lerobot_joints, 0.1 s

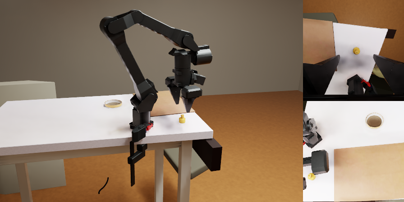R joints -35 64 39 -63 0 0, 129 -92 67, 3 -2 -100, -58 -81 0, 86. Camera -785 -574 447, 78 53 -33, 56 -83 0
{"j1.pos": -35.4, "j2.pos": 63.7, "j3.pos": 38.7, "j4.pos": -62.8, "j5.pos": -0.1, "j6.pos": 0.2, "grip.pos": 100}

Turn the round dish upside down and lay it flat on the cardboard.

{"j1.pos": -30.4, "j2.pos": 62.9, "j3.pos": 37.2, "j4.pos": -59.9, "j5.pos": -0.1, "j6.pos": 0.3, "grip.pos": 100}
